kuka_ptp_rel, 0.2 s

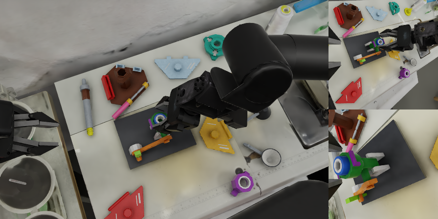R joints -58 -44 66 -123 90 -66 27, 360 -35 129, 27 46 -85, -86 51 0, 43. L joints 26 114 23 -123 49 1 -55, 353 181 303, -7 -58 -81, -92 34 -17, 28. Camera 148 47 799, 32 -14 -94, -39 -92 0

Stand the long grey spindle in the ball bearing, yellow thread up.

R: PTP_REL {A1 -0.93, A2 -2.37, A3 -1.64, A4 -2.41, A5 -4.10, A6 -1.00, A7 1.58}
R: GRIP(44.1)
L: PTP_REL {A1 9.02, A2 10.29, A3 5.62, A4 4.55, A5 -7.28, A6 -6.01, A7 5.43}
L: GRIP(35.3)
